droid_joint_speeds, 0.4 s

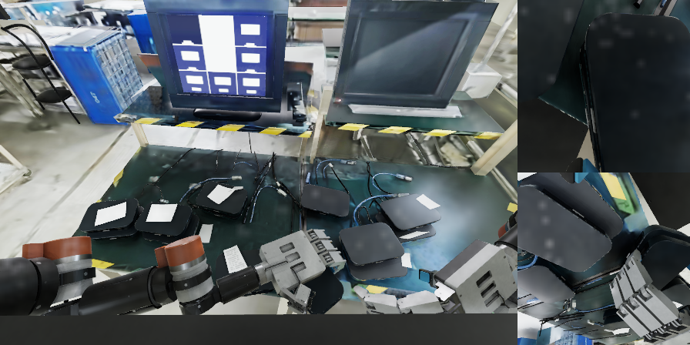R joints 131 -40 34 90 -45 87 -146, 297 -337 133, 67 28 -69, 20 -96 -20, 133, tips -101 -36 149, -159 -194 131, -128 -210 130, -101 -230 127. L joints -119 -102 -16 79 14 -18 143, 308 -120 54, 0 0 -100, 82 -57 0, 100, tips -102 44 145, -132 168 143, -101 179 142, -71 192 140. Torso joints 515. Base. Head 0 47. Camera 129 -1 679, 68 1 -73, 0 -100 -1

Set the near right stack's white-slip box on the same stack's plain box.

[0.00, 0.00, 0.00, 0.00, 0.00, 0.00, 0.00, 0.05, 0.000, 0.000, 0.000, 0.000, 0.000, 0.000, 0.000, 0.000, 0.000, 0.000, 0.000, 0.000, -0.06, -0.06, 0.01, -0.09, -0.04, -0.01, 0.00, 0.42, -0.001, -0.012, 0.003, 0.008, -0.012, 0.002, 0.008, -0.014, 0.001, 0.009, -0.017, 0.000, 0.000, 0.000, -0.001, 0.005, 0.00, 0.00]
